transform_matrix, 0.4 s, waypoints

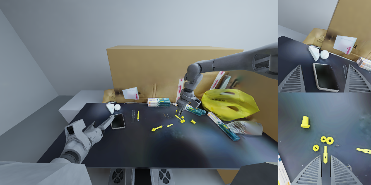R 358 -324 42, -1 0 -100, -55 84 0, 23. L 208 245 152, 92 -4 -39, 11 -93 34, 119. Base. Camera -116 23 578, 83 0 -55, 0 -100 1
right matrix: -0.835 -0.550 -0.009 0.358 -0.550 0.835 -0.001 -0.324 0.008 0.004 -1.000 0.042; gripper: 0.023
left matrix: 0.372 0.108 0.922 0.208 0.358 -0.933 -0.035 0.245 0.856 0.343 -0.386 0.152; gripper: 0.119
base: 0.000 0.000 0.000

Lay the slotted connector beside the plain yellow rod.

right matrix: -0.835 -0.551 -0.001 0.362 -0.551 0.835 0.004 -0.321 -0.002 0.004 -1.000 0.024; gripper: 0.024
